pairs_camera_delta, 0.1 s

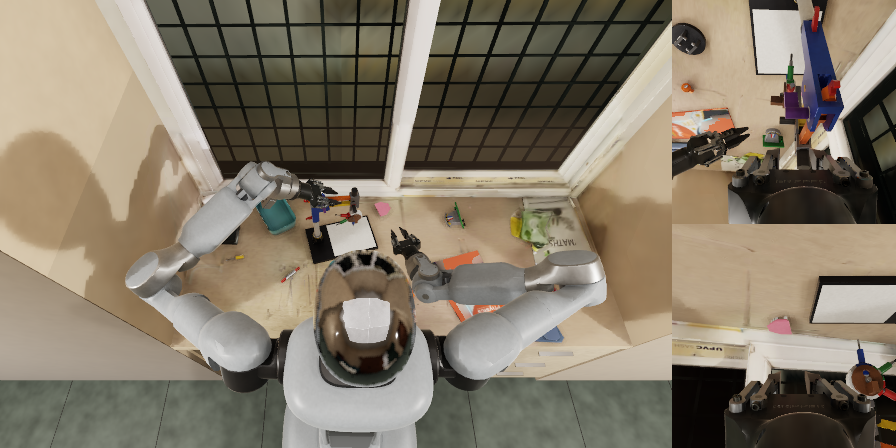R 208 23 1307, -20 -50 84, -97 22 -10, 28. L 3 -83 1218, 71 11 69, -30 -85 44, 36. Camera 1309, -2 -50 -86

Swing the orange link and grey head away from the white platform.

R: position x=+0 y=+0 z=+0 grip=-1 | L: position x=+16 y=-7 z=+23 rotation rx=+1.0 ry=-1.2 rz=+1.8 grip=+1
